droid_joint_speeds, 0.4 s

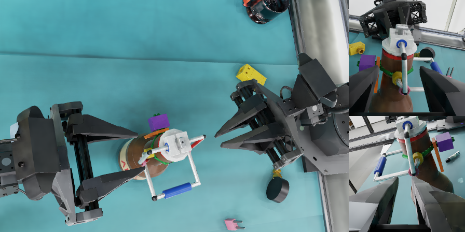R joints -12 -3 71 -29 -68 30, -34 -113 157, -28 96 -3, 91 25 -33, 12. L joints -18 3 56 -28 -65 6, -53 45 180, 10 -99 1, -99 -10 13, 42. Camera -114 199 696, 19 -38 -90, -9 -92 37

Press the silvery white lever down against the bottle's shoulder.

[0.24, 0.13, -0.05, 0.27, -0.08, 1.41, 0.81, 0.27, -0.02, -0.19, 0.41, 0.43, 0.02, 0.13]
